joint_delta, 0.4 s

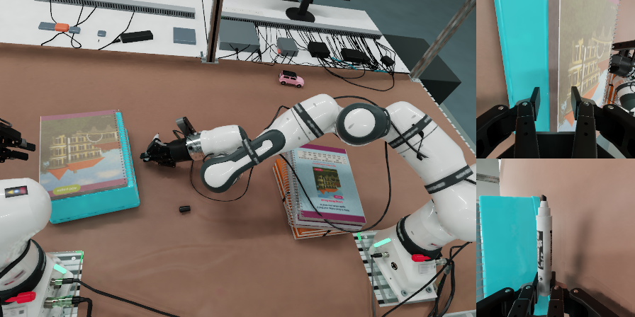R joints 35 78 41 -79 -7 200 45, 370 273 35, 18 85 -50, -10 -49 -86, 16. L joints 19 -7 22 -157 -45 114 60, 309 573 143, 16 -75 -64, 13 -63 77, 41. Camera -251 201 865, 58 -23 -78, -14 -97 18

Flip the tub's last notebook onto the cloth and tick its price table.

R500500500500500500500484 L500496500495501502498499
